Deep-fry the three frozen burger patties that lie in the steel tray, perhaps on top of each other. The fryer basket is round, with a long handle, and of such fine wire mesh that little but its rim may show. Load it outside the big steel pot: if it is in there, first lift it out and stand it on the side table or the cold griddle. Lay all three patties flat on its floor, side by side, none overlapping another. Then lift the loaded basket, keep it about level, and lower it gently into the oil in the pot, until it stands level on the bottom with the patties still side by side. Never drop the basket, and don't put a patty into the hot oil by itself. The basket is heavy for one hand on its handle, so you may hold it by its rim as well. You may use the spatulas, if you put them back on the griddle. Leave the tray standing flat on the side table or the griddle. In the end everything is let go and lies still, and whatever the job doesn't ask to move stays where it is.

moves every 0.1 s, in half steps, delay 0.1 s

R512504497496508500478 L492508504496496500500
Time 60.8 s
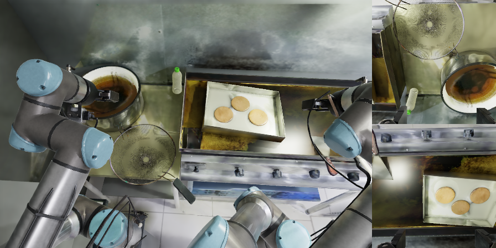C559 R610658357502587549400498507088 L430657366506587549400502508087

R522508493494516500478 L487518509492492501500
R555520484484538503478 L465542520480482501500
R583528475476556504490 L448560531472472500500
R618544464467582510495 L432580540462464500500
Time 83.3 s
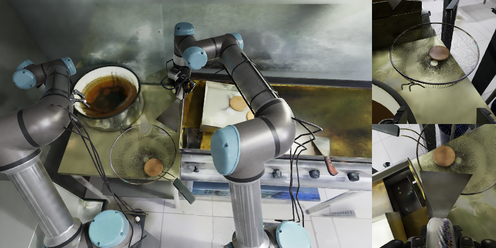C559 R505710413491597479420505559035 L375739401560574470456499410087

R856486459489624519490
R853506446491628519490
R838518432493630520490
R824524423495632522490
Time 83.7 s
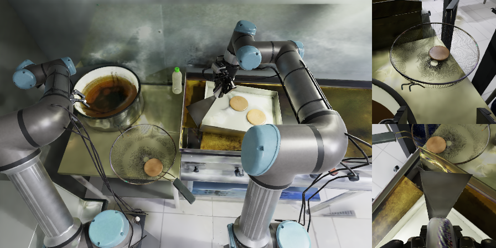C559 R543708410476596483453504588035 L375739401560574470456499410087

R799526419499630522490
R782528420501626522490
R758532428503618520490
R738536437505608518490
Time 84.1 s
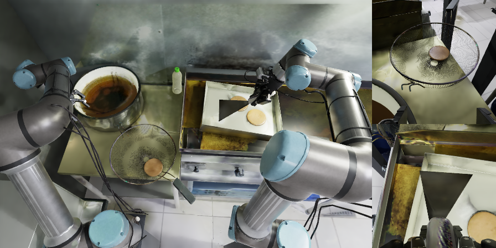C559 R581711401463593499505503600035 L375739401560574470456499410087

R711544453507594514490
R688548464507580512490
R657550478507562510490
R629552486504548508490
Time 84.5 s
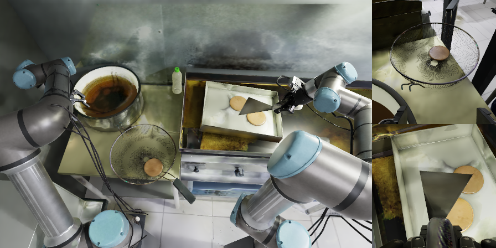C559 R610717395460590519548503588035 L375739401560574470456499410087

R596544492504534506490
R570538496502524504490
R544526499500514502490
R526518500500508502490
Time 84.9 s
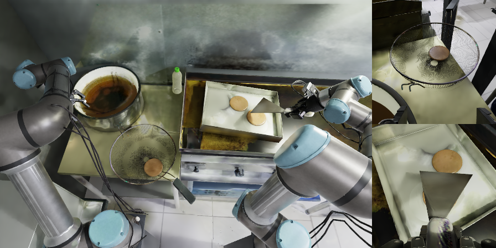C559 R621721394462589525559502581035 L375739401560574470456499410087

R512510499
R506506500
R502504500
hold
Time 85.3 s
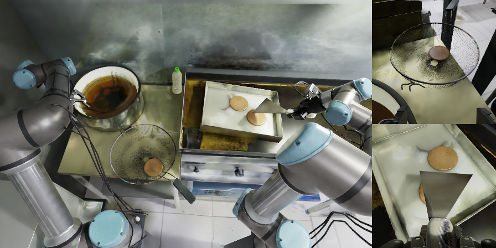C559 R623722394462589526561503579035 L375739401560574470456499410087

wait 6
R494500504498500496490
R489502511496500494490
R472508526487500485490
R456512541481500479490
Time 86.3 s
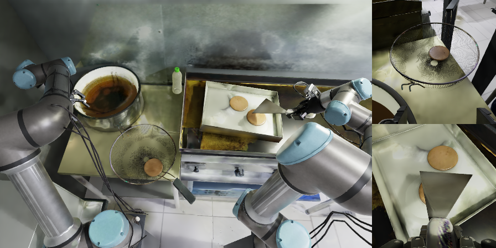C559 R622723395462589526561503579035 L375739401560574470456499410087

R436520560472500470490
R421524575466500464490
R424530571470500466490
R434534564474500470490
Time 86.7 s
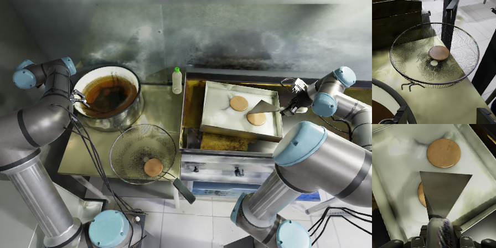C559 R614726402474596514561505579035 L375739401560574470456499410087

R453534545483500479490
R470534530489500487490
R482528527496494494490
R490522529502488502490
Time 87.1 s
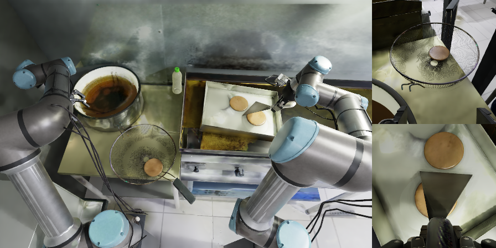C559 R609730407482598507562506578035 L375739401560574470456499410087

R495522546509472509490
R496526564513458517490
R499532580518444525490
R502538590518434531490
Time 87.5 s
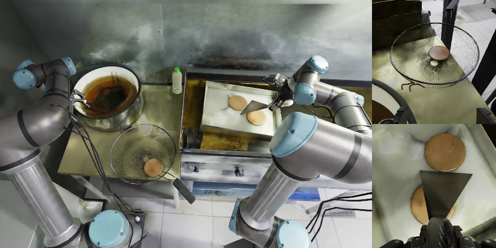C559 R608733413477597507551506586035 L375739401560574470456499410087

R500544598518428535490
R498548602516426537490
R484554589517436541490
R469560576517448545490
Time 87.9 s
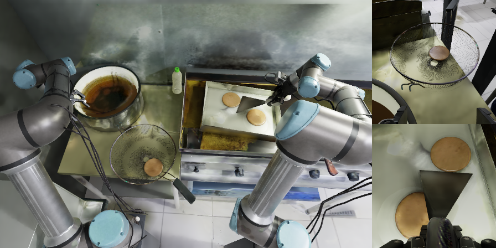C559 R608738423463593505527505596035 L375739401560574470456499410087

R446562558515466547490
R425562543513480547490
R418548531508490536490
R415534523506496524490
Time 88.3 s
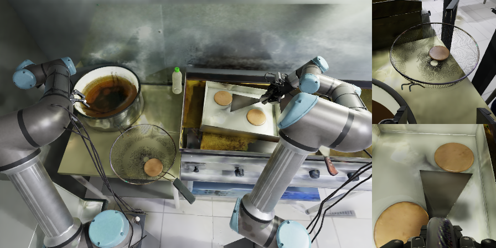C559 R602746430445584503509502600035 L375739401560574470456499410087

R421520519501498514490
R427512517496498506490
R431508512500500502490
R434506508506500500490
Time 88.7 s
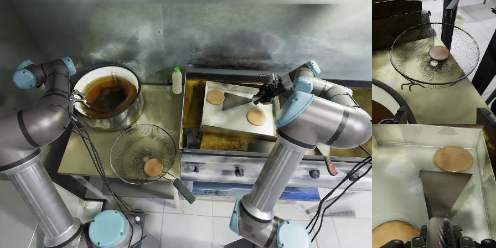C559 R591749433439579503507502600035 L375739401560574470456499410087

R429502513504500500490
R421502511502500502490
R415500515
R411500516
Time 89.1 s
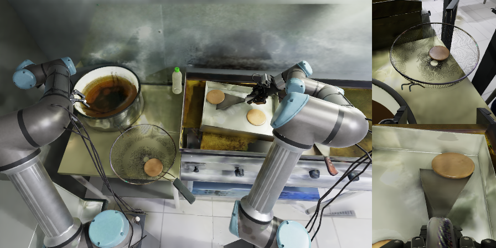C559 R584750434439579504508501600035 L375739401560574470456499410087

R421502515
R431504512500500502490
R454500507500500506490
R472498504501500510490
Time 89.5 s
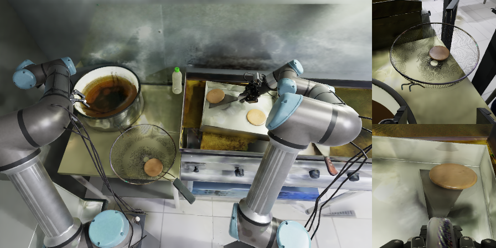C559 R574750436438578504508501600035 L375739401560574470456499410087

R490492501503500522490
R502488498506500532490
R508478497507500540490
R510468497509500544490
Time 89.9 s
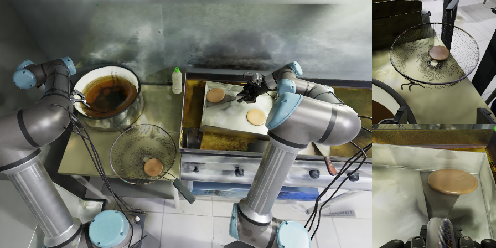C559 R573749436431572505507500600035 L375739401560574470456499410087

R508444499507500540490
R508420501506500534490
R506408502506500526490
R504404502505500518490
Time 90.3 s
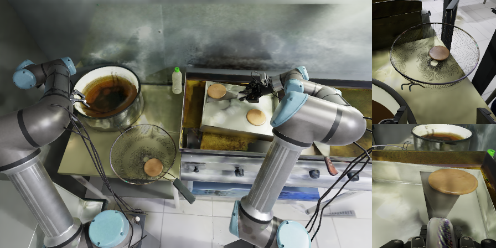C559 R573744436421561506507499600035 L375739401560574470456499410087

R502416502505500512490
R502434502503500508490
R500454502
R500472502
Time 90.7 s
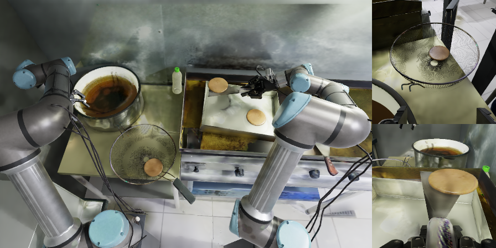C559 R574733436417555507508498600035 L375739401560574470456499410087

R500482502
R500488502
R502492502
R502494502
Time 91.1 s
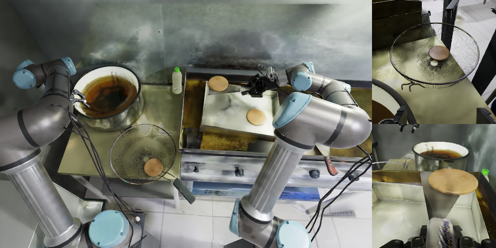C559 R573732436417555507508498600035 L375739401560574470456499410087

R502494502
R500496500
hold
hold
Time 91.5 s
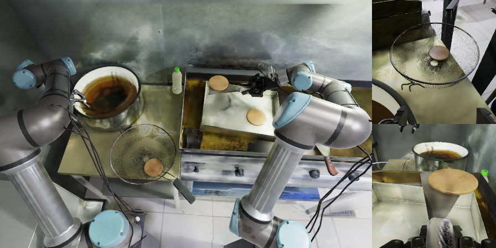C559 R574731436417555507508498600035 L375739401560574470456499410087

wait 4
R492502493
R485500487500504500490
R464500468500510500490
R445498449500516498490
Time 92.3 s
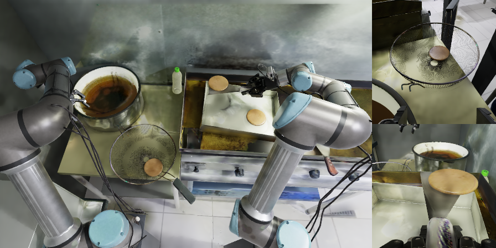C559 R573731435417555508508498600035 L375739401560574470456499410087

R411496421500524498490
R385494399500532498490
R354494375500540496490
R329492357498544496490
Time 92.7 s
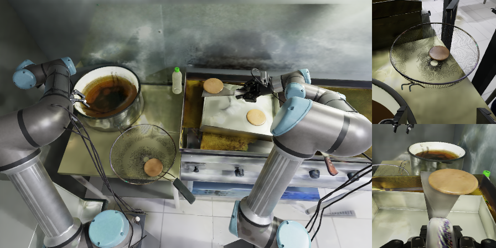C559 R564731427419556515517498598035 L375739401560574470456499410087

R310490344498548496490
R299490336498550496490
R291488333498552498490
R287488333498554498490
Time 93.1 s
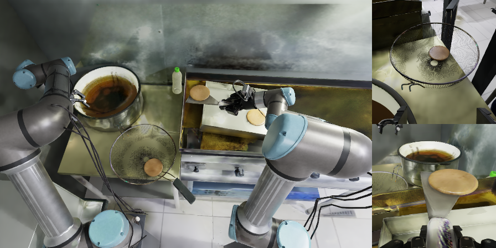C559 R539730408425559532538498592035 L375739401560574470456499410087

R281486333498554498490
R277486334500556498490
R273488338500556498490
R276492344500556500490
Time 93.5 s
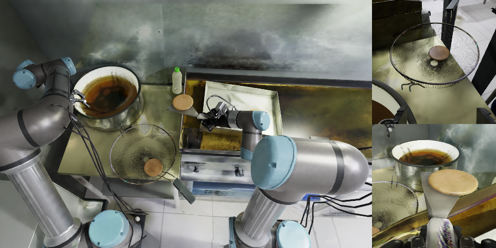C559 R512730388436561546557498582035 L375739401560574470456499410087

R280508354500554500490
R285526359498554502490
R295552371498552502490
R302572382498552500490
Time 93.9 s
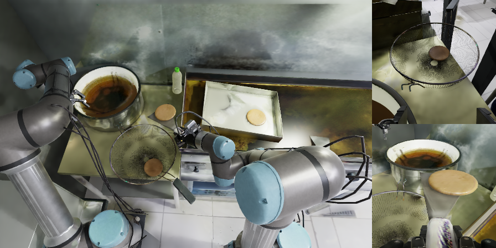C559 R489732373447563557572498569035 L375739401560574470456499410087

R319598397498550500490
R334616408498550500490
R355630423500546500490
R372636436500546498490
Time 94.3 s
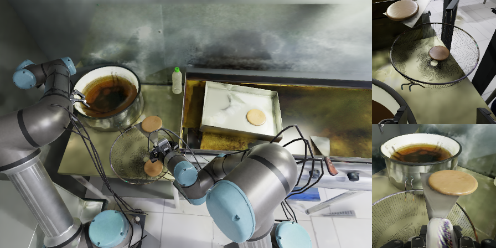C559 R467742361460564566585499552035 L375739401560574470456499410087

R395628451498540498490
R413618461498534498490
R436592472498526500490
R453570481500520500490
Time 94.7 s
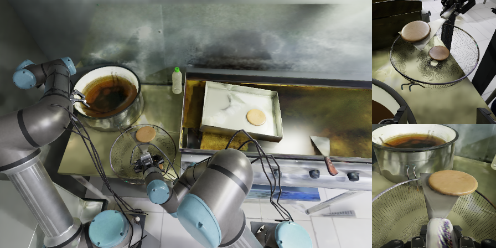C559 R453758354472564571593499537035 L375739401560574470456499410087

R469544490500512500490
R482526495500508500490
R490514499
R496508500
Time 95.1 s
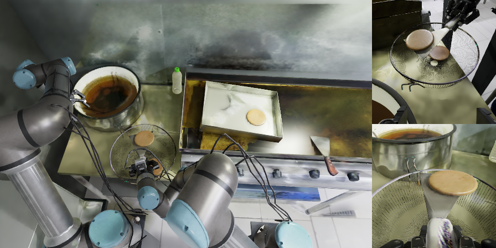C559 R449764352477564573595499531035 L375739401560574470456499410087

R498506500
R498504500
hold
hold
